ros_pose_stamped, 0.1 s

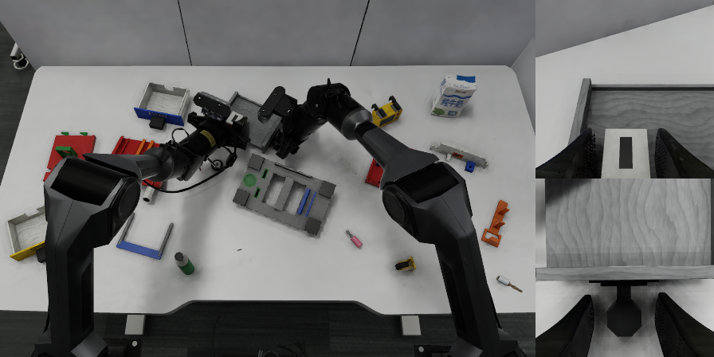R 474 -11 17, 17 35 -92, 89 -46 -1, 41. L 512 101 45, 77 -40 -50, -47 -88 -1, 39. Camera -14 16 840, 43 1 -90, 2 -100 0
right_pose: {position: {x: 0.4738, y: -0.0107, z: 0.0167}, orientation: {x: -0.837, y: -0.511, z: -0.165, w: 0.106}}
right_gripper: {position: 0.0410}
left_pose: {position: {x: 0.5120, y: 0.1007, z: 0.0447}, orientation: {x: 0.841, y: -0.211, z: 0.485, w: 0.115}}
left_gripper: {position: 0.0391}

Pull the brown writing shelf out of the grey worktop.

right_pose: {position: {x: 0.4737, y: -0.0109, z: 0.0166}, orientation: {x: -0.838, y: -0.510, z: -0.165, w: 0.106}}
right_gripper: {position: 0.0356}
left_pose: {position: {x: 0.5122, y: 0.1007, z: 0.0449}, orientation: {x: 0.841, y: -0.212, z: 0.485, w: 0.115}}
left_gripper: {position: 0.0336}
